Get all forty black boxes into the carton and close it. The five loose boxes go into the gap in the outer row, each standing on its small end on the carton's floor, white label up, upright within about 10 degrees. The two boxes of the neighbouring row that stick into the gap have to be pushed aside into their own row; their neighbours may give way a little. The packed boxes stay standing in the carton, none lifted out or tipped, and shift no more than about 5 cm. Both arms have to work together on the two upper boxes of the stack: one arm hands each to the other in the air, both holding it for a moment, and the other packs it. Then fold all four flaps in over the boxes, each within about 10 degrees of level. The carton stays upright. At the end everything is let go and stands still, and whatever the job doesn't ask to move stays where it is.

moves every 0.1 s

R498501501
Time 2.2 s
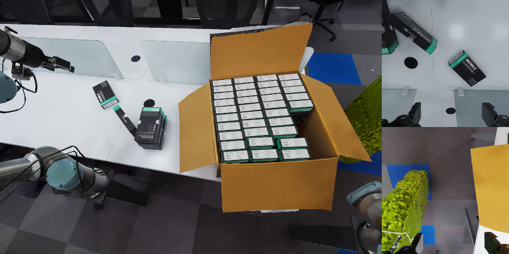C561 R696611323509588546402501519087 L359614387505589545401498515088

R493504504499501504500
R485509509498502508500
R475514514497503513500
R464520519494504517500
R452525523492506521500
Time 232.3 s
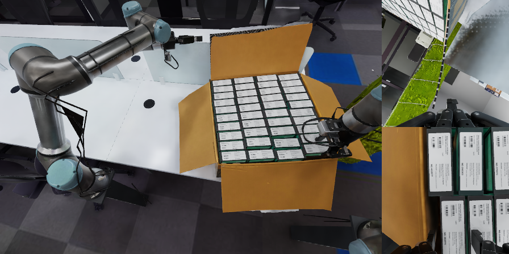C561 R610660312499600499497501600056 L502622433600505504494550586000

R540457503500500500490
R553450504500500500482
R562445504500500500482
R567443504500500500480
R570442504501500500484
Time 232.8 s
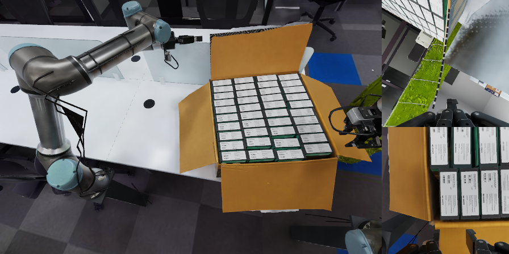C561 R625646314499600499497501600039 L502622433600505504494550586000

R571442504501499500481
R571442504501499500484
R571442504500500500480
R571442504500500500484
R571442503500500500480
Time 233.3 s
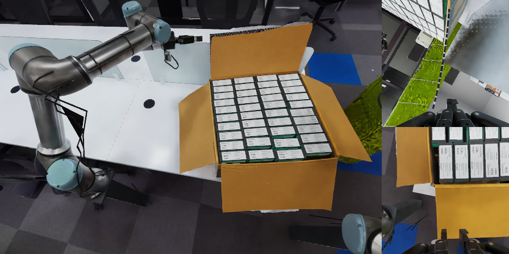C561 R646629316499600499497501600019 L502622433600505504494550586000

R571442503500500500484
R566446503500500500483
R562450503500500500486
R545464502500500500491
R530476501500500500494
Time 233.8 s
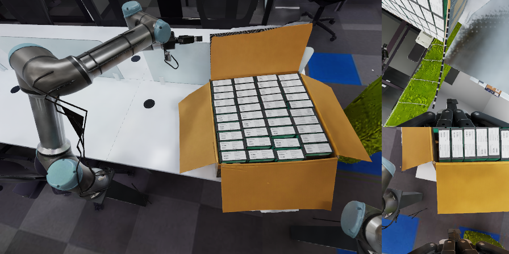C561 R665614317499600499497501600001 L502622433600505504494550586000

R517487500
R508493500
R504496500
R502498500
hold
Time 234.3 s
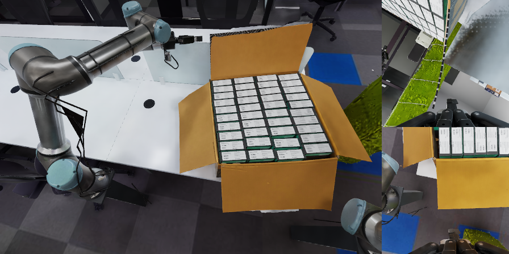C561 R668611317499600499497501600000 L502622433600505504494550586000

hold
hold
R498501500
R498501500
R498501500
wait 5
R502505502499499501500
R507521507495498506500
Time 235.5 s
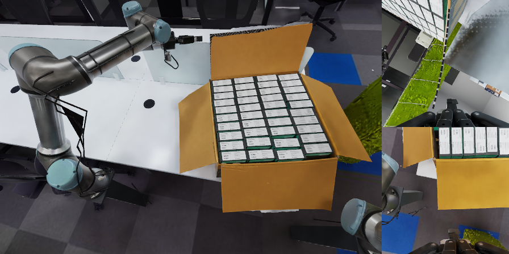C561 R668611317499600499497501600000 L502622433600505504494550586000

R513544514489495513500
R520571520483493522500
R525597521478491533500
R527618518477490544500
R521596512482493537500
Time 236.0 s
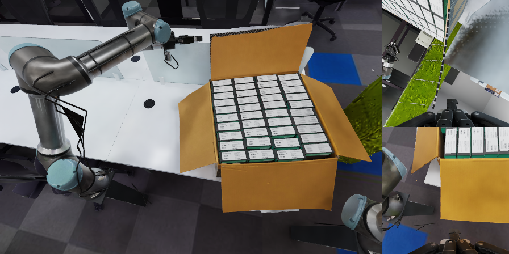C561 R674633323476595480487517598000 L502622433600505504494550586000

R519604506484495544500
R516608500487498551500
R513616494489502560500
R508618489494507567500
R502610485498513569500
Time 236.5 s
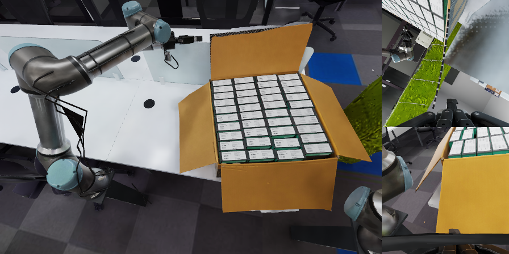C561 R679667323431564467474520594000 L502622433600505504494550586000

R497597484503519567500
R494581485506523561500
R493565488507525552500
R493549491507523542500
R494533494505519530500
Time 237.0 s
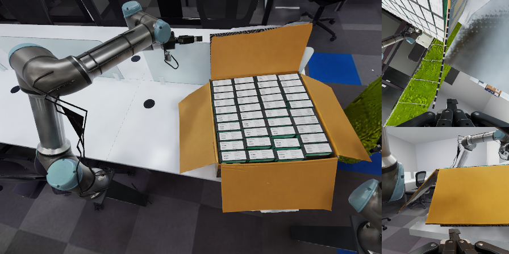C561 R677691319402513487487503599000 L502622433600505504494550586000

R496520496504513519500
R498511498502508511500
R499505499501504506500
R500503500500502503500
hold
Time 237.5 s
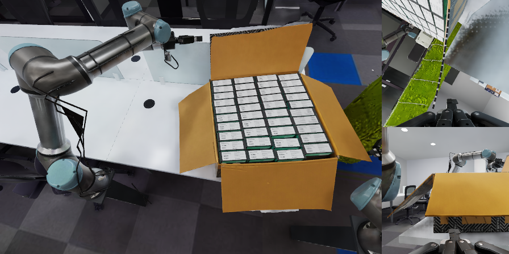C561 R676695318400501495495500600000 L502622433600505504494550586000

hold
hold
hold
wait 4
L506500499
L512501499
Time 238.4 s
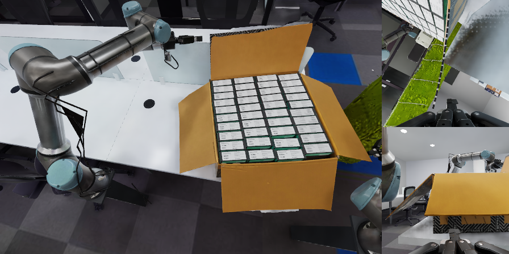C561 R677695318400500496496500600000 L502622433600505504494550586000

L512501499
L516501499500501500500
L519502499
L520501499500502500500
L522502497
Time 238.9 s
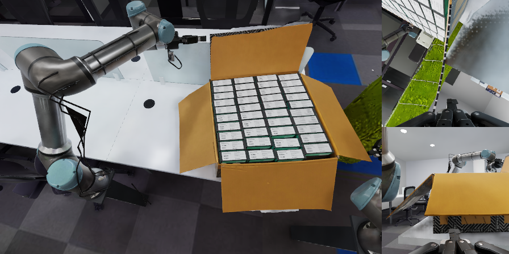C561 R677695318400500496496501600000 L507622433600505503495550586000

L523502496500503501500
L522502495
L519502491500503501500
L517503487500503502500
L514503485500503502500
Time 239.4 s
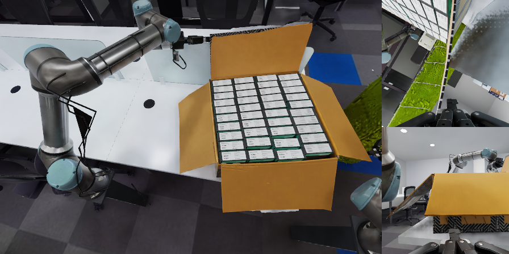C561 R677695318400500496496500600000 L513623431600506501497550587000

L510503481500503502500
L507503479500503502500
L505503479500503502500
L503501477500503502500
L502500476500503502500
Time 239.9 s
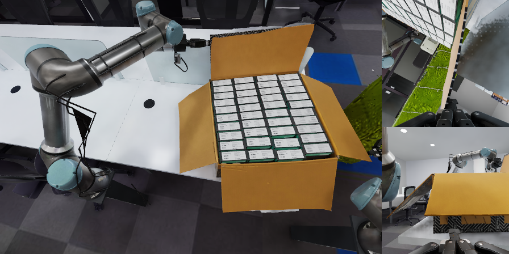C561 R677695318400500496496500600000 L515624425600508498498550587000

L502500476500503502500
L501501476501503503500
L501501475501503503500
L501502476501503503500
L501502476501503504500
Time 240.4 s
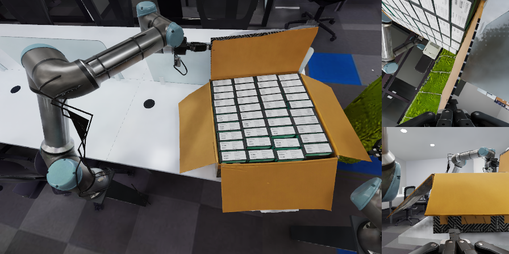C561 R677695318400500496496500600000 L516624418599511495499550587000

L502503476500503505500
L502503477500503505500
L502505477500503506500
L502505477501503506500
L501505478501502507500
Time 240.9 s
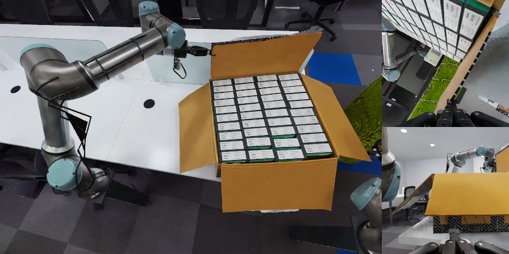C561 R677695318400500496496500600000 L516626411598517492499550587000

L502506478501502508500
L502507478501502509500
L502507479502502509500
L502508479502502509500
L502509479502502510500
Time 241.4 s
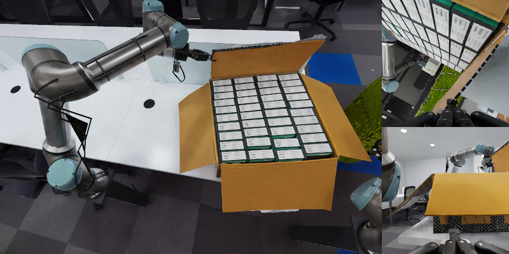C561 R677695318400500496496500600000 L517628405596526490496548587000

L502510480502501510500
L502511480502501511500
L502513480502501512500
L502513481501501512500
L503514481501501512500
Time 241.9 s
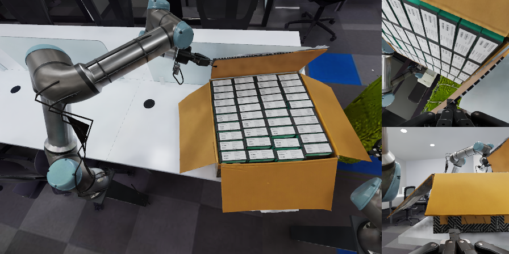C561 R677695318400500496496500600000 L517632399592537489492546588000

L503515481501501512500
L503515482501501511500
L503516482502501511500
L503517483502501511500
L503516484502501510500
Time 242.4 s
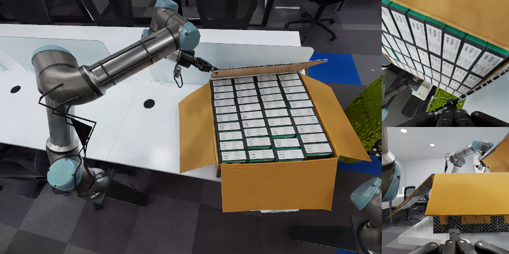C561 R677695318400500496496500600000 L518636393587548489487544589000

L503517484502501510500
L504518484501501510500
L504518485501500509500
L504519485501500509500
L504520486501500508500
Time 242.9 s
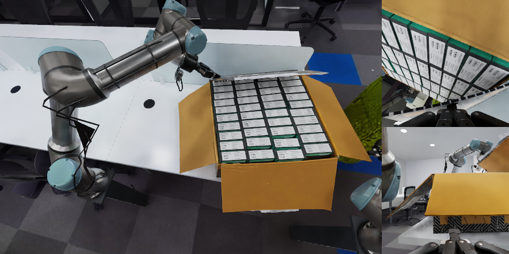C561 R677695318400500496496500600000 L519641389582556489483541589000

L504519487501500508500
L504520487501500508500
L505521488501500508500
L505520488501500507500
L505520488501500507500
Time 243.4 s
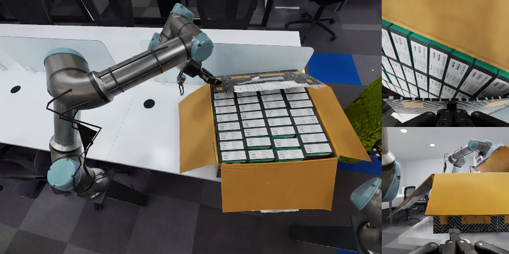C561 R677695318400500496496500600000 L520647385577563490480539590000

L505520488501500507500
L504520489501500506500
L504521489501500506500
L504521489501500506500
L503519491501500506500
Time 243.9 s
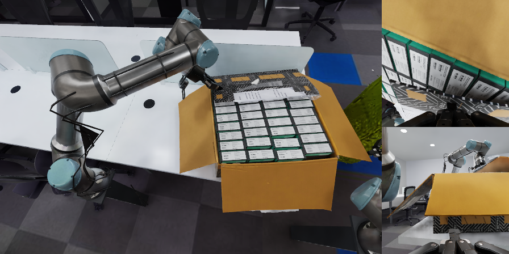C561 R677695318400500496496500600000 L522652382573567491478537590000

L503518492501500505500
L503518494501500504500
L503515495
L502513496
L502507498
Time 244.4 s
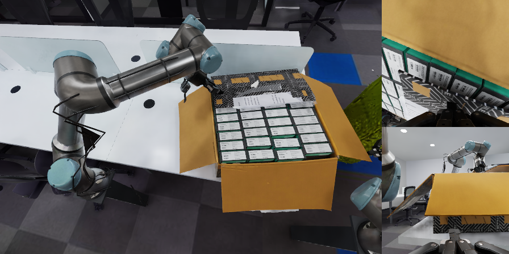C561 R677695318400500496496500600000 L522657380571570491476535590000

L501503499
L500487493497498500500
L498473487495496499500
L495460471490491497500
L492449457485487495500
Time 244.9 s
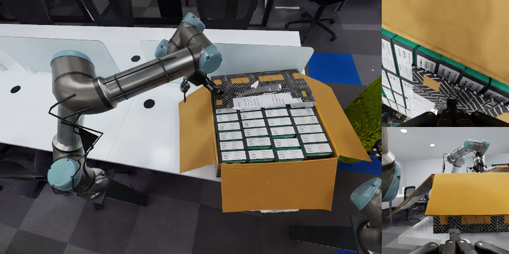C561 R677695318400500496496500600000 L522652377571569491473539588000

L489445445481483493500
L487444438478480492500
L486443434477479492500
L486443432476478491500
L486443432476478491500
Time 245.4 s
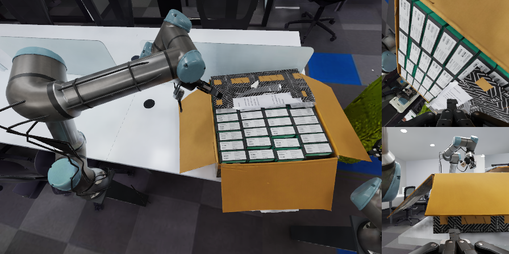C561 R677695318400500496496500600000 L519636358578562492461559571000

L486443432476478491500
L485442432476478491500
L485442432476478491500
L485442432476478491500
L485442432475478491500
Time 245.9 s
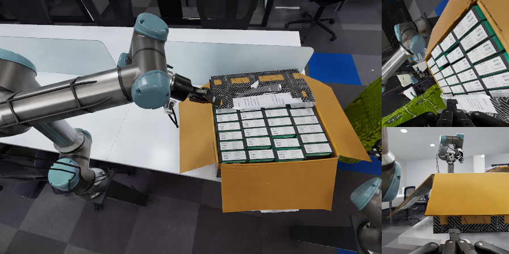C561 R677695318400500496496500600000 L515618338585552497454577544000

L485443432475478491500
L485443432475478491500
L485446437477480491500
L486450441479481492500
L489463457484486494500
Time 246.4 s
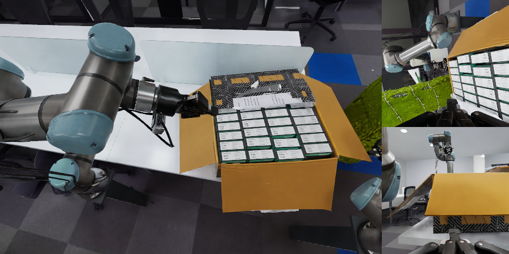C561 R677695318400500496496500600000 L511602318590544504456589513000

L492476472490491496500
L495486485494495498500
L498493493497497499500
L499496497
L500497498
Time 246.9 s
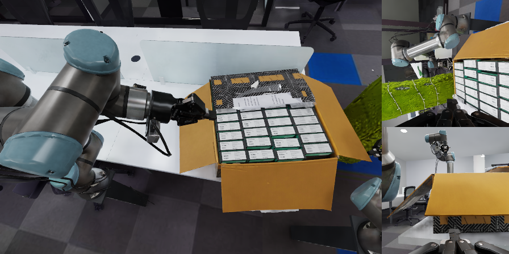C561 R677695318400500496496500600000 L510598313590543507457590504000

L500498499
hold
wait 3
L502503499
L506510495498500499500
L513522488496499498500
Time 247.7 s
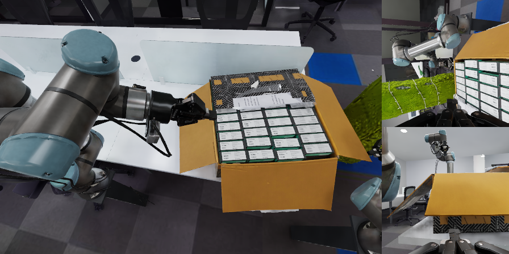C561 R677695318400500496496500600000 L510597312591542507458591503000

L520537479493497497500
L527553469490496496500
L530567461487494495500
L531580453484494493500
L527591447481493492500
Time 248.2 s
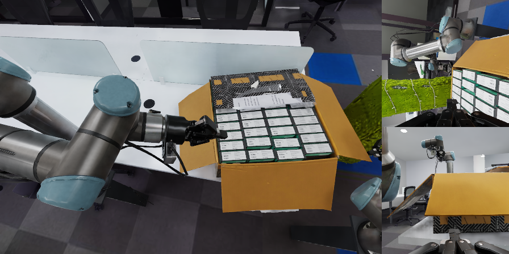C561 R677695318400500496496500600000 L518613303592538507463592491000

L521600443479492491500
L512606441477492491500
L501608441475492491500
L490608444474493490500
L479605449473493490500
